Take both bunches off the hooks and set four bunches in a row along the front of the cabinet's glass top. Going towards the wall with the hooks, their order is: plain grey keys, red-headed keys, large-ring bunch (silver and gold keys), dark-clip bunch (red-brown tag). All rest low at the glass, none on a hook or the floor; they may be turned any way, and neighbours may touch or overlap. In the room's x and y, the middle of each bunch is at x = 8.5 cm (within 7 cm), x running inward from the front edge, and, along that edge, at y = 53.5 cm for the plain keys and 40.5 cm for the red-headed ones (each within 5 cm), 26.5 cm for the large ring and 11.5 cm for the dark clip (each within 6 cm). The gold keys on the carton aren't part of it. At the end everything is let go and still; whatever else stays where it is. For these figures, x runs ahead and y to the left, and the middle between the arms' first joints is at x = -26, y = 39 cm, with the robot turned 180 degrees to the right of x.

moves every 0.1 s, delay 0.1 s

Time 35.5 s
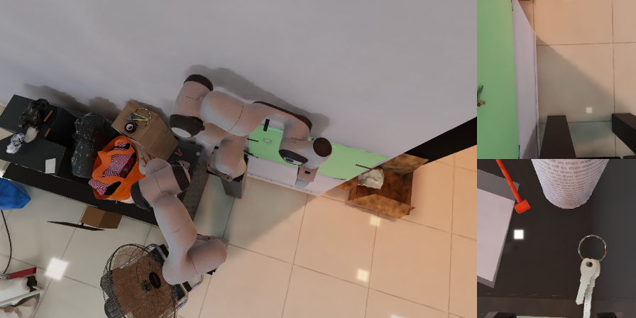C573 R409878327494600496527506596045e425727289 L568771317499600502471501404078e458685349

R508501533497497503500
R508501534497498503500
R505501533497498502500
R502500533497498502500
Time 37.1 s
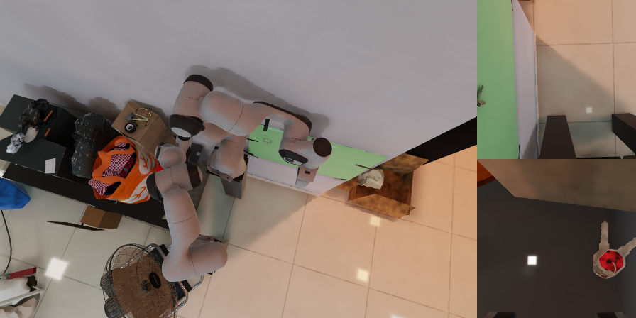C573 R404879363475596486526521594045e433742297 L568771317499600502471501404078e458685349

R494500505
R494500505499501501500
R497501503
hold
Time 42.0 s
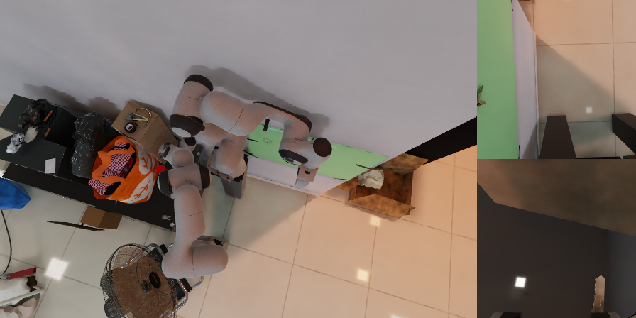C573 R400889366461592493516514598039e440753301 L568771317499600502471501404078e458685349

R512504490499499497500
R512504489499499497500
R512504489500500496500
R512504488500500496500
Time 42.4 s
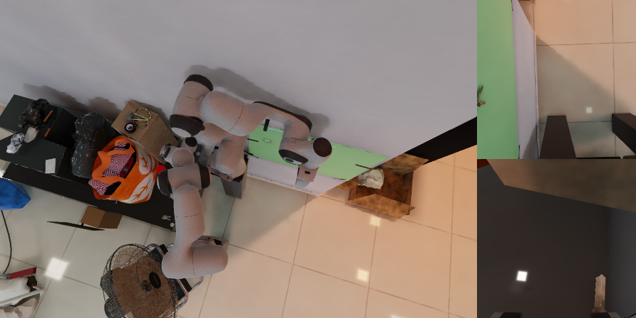C573 R404890364464593493516514598039e441751300 L568771317499600502471501404078e458685349

R512504488499499497500
R512503489498499497500
R513503489499499497500
R512504488499500497500
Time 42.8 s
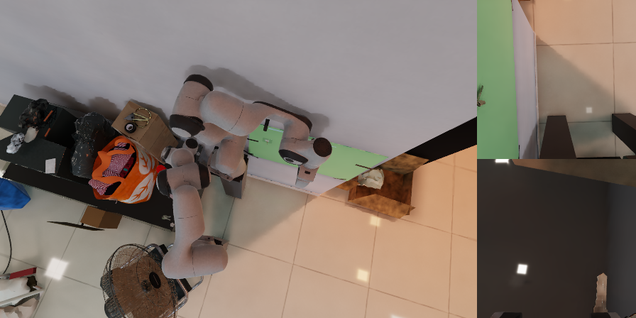C573 R408890361468594492516514598039e441749300 L568771317499600502471501404078e458685349

R511504488499500497500
R511504489499500497500
R512504489499499497500
R508499492
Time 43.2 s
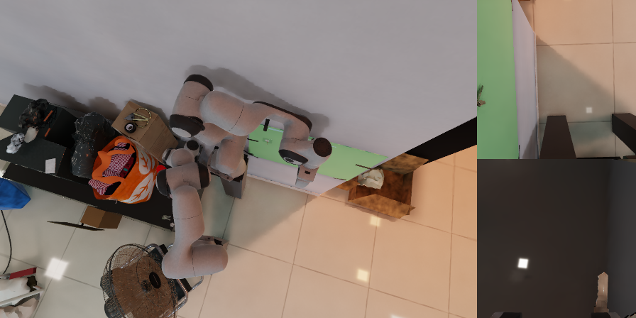C573 R411890357471595492516514598039e441746300 L568771317499600502471501404078e458685349

R505494494
R507480498500502496500
R511467501501504493500
R517467501502507488500
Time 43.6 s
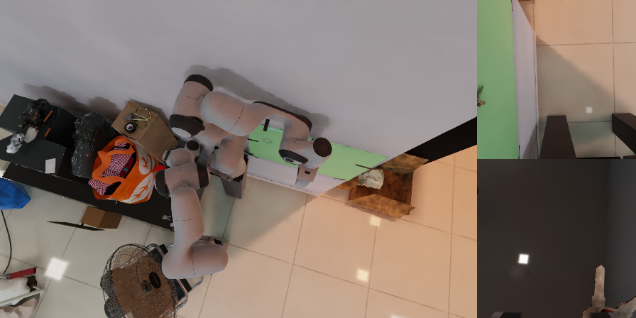C573 R414885356474596492519513597039e439742299 L568771317499600502471501404078e458685349

R520478500503508485500
R514493500502505490500
R504499499500501497500
hold
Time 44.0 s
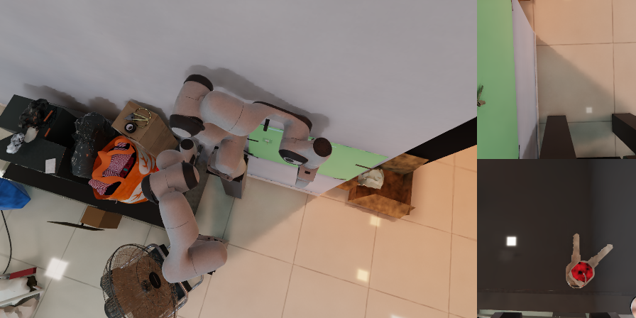C573 R420877357489599496528507596039e431734294 L568771317499600502471501404078e458685349

R503499501
hold
R498500499
hold
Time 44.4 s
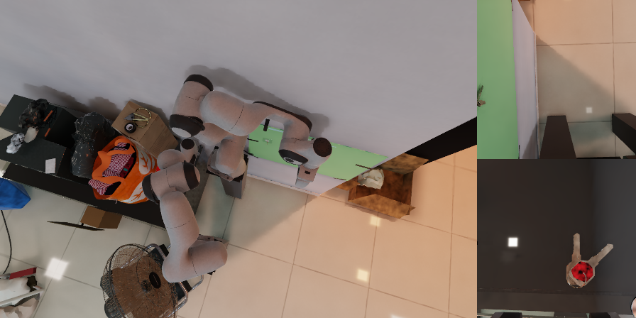C573 R420877357488599496528507596039e432734294 L568771317499600502471501404078e458685349

hold
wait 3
Re499500500
R499500500500502499500e500500500
R499501501499505499500e501501501
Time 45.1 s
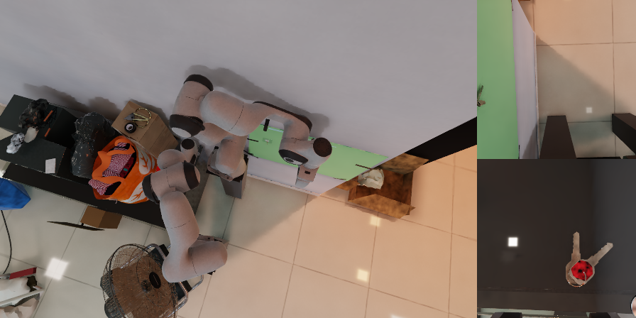C573 R420877357488599496528507596039e432734294 L568771317499600502471501404078e458685349

R499502502499506498500e503502501
R499502503499508498500e504503502
R499504503499510498500e506504503
R499505503499511498500e506505504
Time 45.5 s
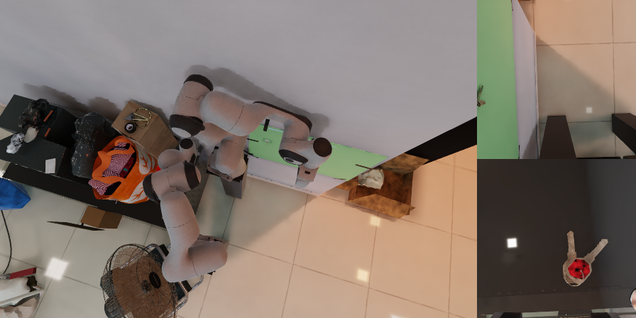C573 R420877357490599496538508592039e433734295 L568771317499600502471501404078e458685349

R498505504499512498500e507506504
R498504505499513497500e507505504
R498504505499513497500e507505504
R498505504499513497500e507506504
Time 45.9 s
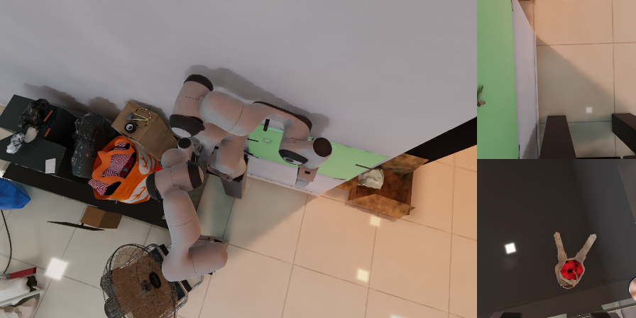C573 R419879359493600496554507584039e435735296 L568771317499600502471501404078e458685349

R497505504500514497500e508506504
R497504504500514497500e508505504
R498504504501514498500e508505503
R499504504501513498500e508505503
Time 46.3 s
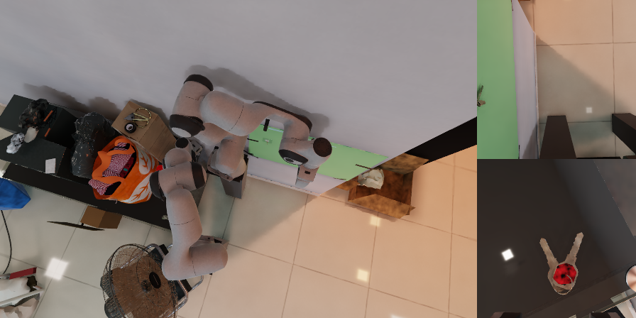C573 R418880360497600497570505571039e438737297 L568771317499600502471501404078e458685349

R498504503501512498500e507505503
R498503503501512498500e507505503
R498503503501511499500e506504502
R499503503501509499500e506504502
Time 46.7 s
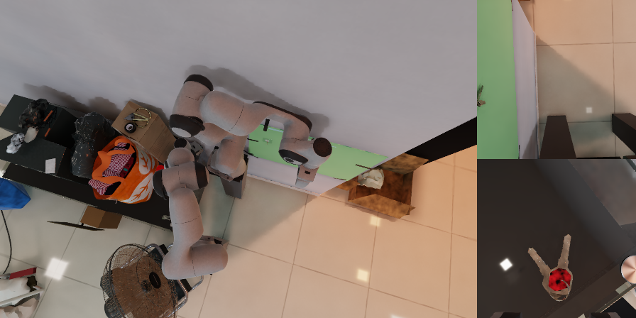C573 R418881361499600498582502557039e440738298 L568771317499600502471501404078e458685349

R499503503501507499500e505504502
R499502503501505499500e504503501
R499502502500503500500e502502501
R500501501e501502501
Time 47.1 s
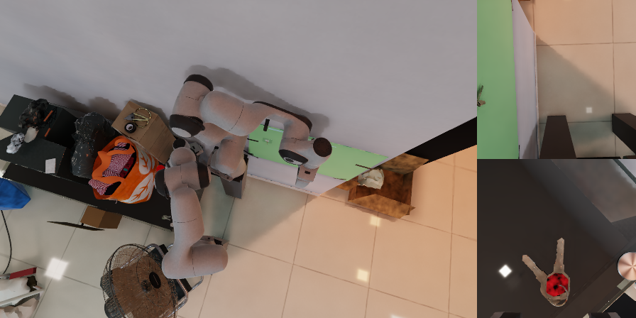C573 R417881361500600500587500550039e442739298 L568771317499600502471501404078e458685349

hold
hold
hold
hold
hold
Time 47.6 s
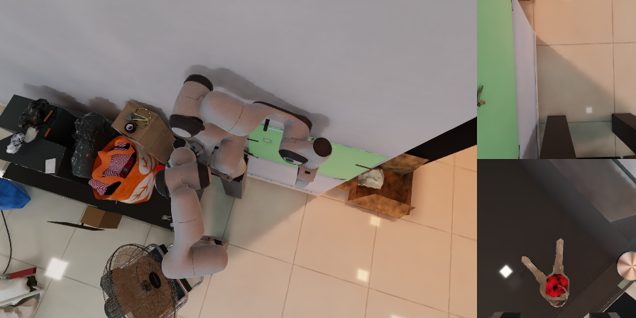C573 R417881361500600499587500549039e442739299 L568771317499600502471501404078e458685349

hold
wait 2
R499508503500500500514
R498515505500500500514
R497518507500500500508
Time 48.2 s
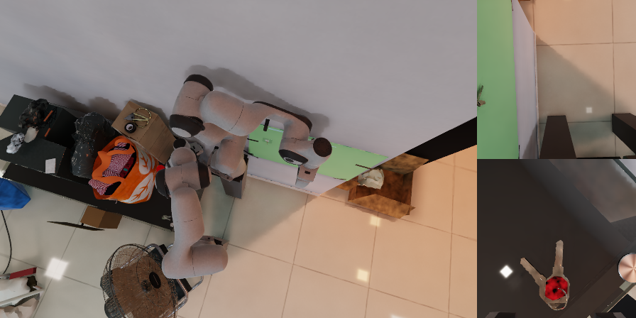C573 R417883362500600499587500549049e442741299 L568771317499600502471501404078e458685349

R497513506
R498505504
R499505501
R500507500
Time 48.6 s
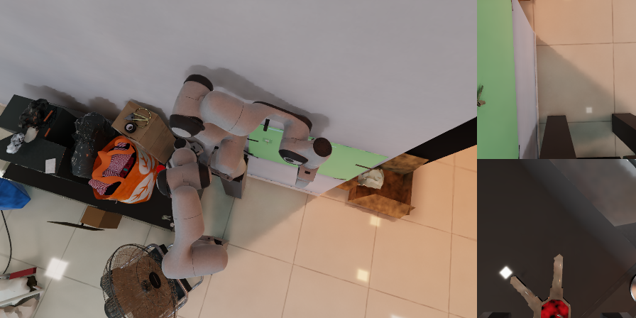C573 R416888364500600499587501549051e441747300 L568771317499600502471501404078e458685349

R500508500
R500505501
R500504501
R500505501
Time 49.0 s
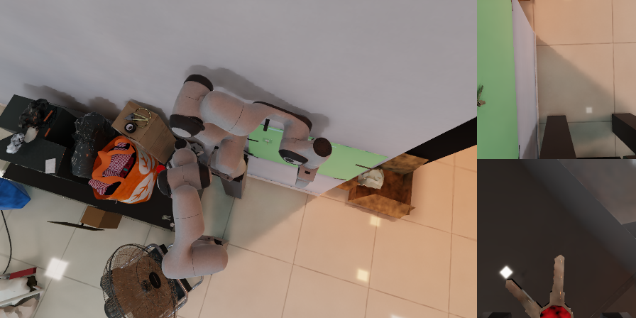C573 R416890364500600499587501549051e441749300 L568771317499600502471501404078e458685349

R500505501
R500503500
R500500501501500500495
R500500500501500499495
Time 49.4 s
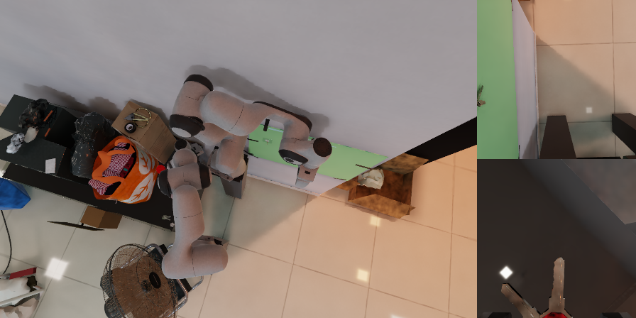C573 R416892364500600499587501549050e441750300 L568771317499600502471501404078e458685349

R501500500501500499494
R500500499500500499494
R500500499500500500494
R501500499500500500494
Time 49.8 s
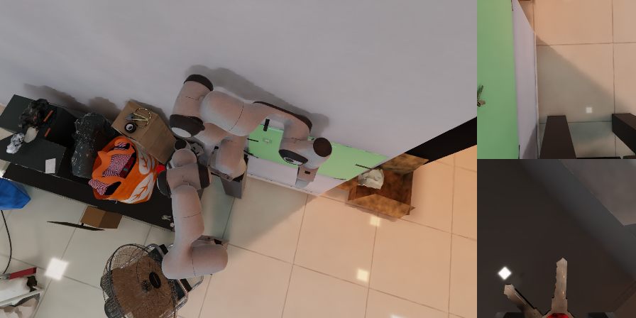C573 R416892364500600500587500549033e441750300 L568771317499600502471501404078e458685349

R501500500500500500494
R500500500500500500494
R500500500500500500494
R500500500500500500494
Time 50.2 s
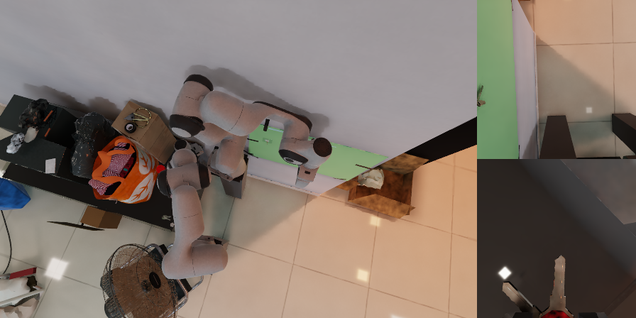C573 R416892364500600500587500549024e441750300 L568771317499600502471501404078e458685349

R500500500500500500494
R500500500500500500494
R500500500500500500495
R500500500500500500495
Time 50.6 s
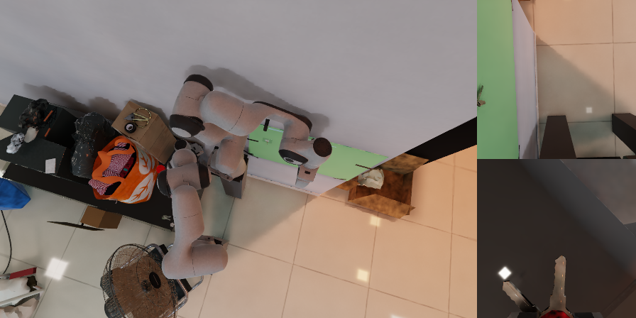C573 R416892364500600500587500549021e441750300 L568771317499600502471501404078e458685349

R500500500500500500507
hold
hold
hold
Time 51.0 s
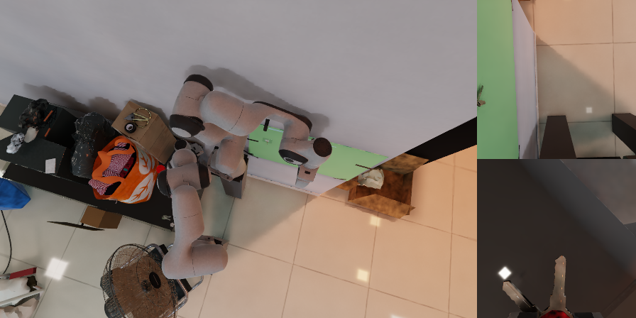C573 R416892364500600500587500549021e441750300 L568771317499600502471501404078e458685349

R500494500
R500488500
R501485495500492500500
R503486491500484500500
R504488488500481501500
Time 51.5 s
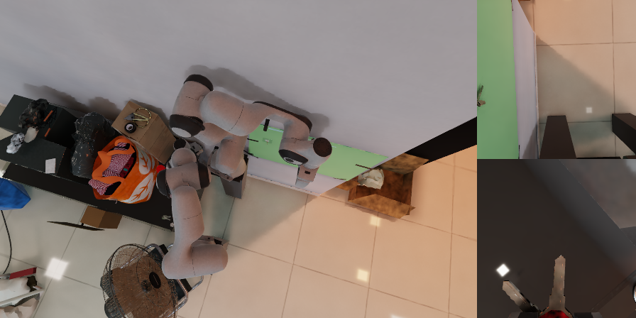C573 R416888363501600500582500557020e441746300 L568771317499600502471501404078e458685349

R505488489500481501500
R503487488500481500500
R502487487500482500500
R497490479500483500500
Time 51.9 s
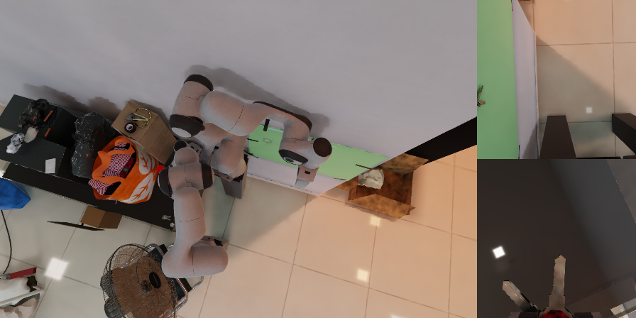C573 R418884358501600500563500578020e445740299 L568771317499600502471501404078e458685349

R496493471500483501500
R493495466500485501500
R493496466500487500500
R493496467501490499500
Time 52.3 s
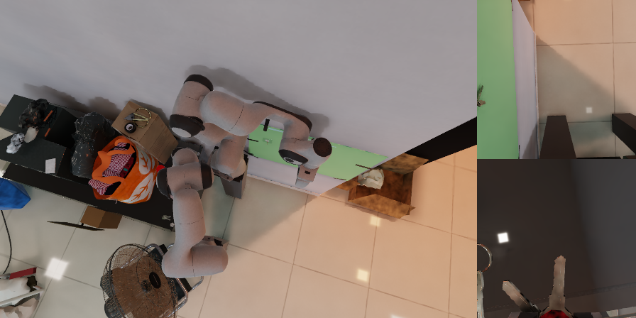C573 R415881346500600499543501590020e444735297 L568771317499600502471501404078e458685349

R491496467501492500500
R491497466501495500500
R492497468
R491498468500501499500
